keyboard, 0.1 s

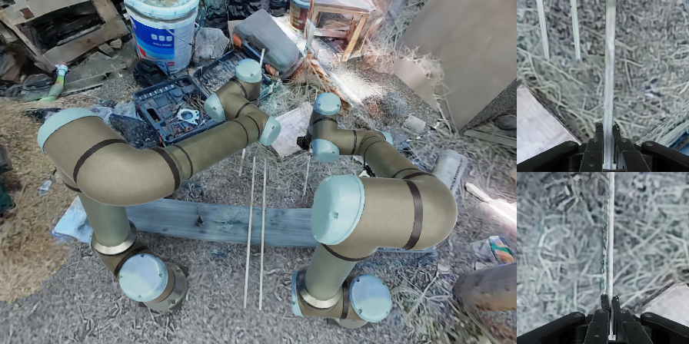R 214 960 600, 1 100 8, -98 -1 18, 5. L -28 897 664, -2 100 8, -99 -3 13, 10. Camera 1045, 1 88 47, 100 -1 0

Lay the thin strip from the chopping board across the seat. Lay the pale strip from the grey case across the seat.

R> a3 r19 s3 q2 x4 L> a3 f2 s27 x10
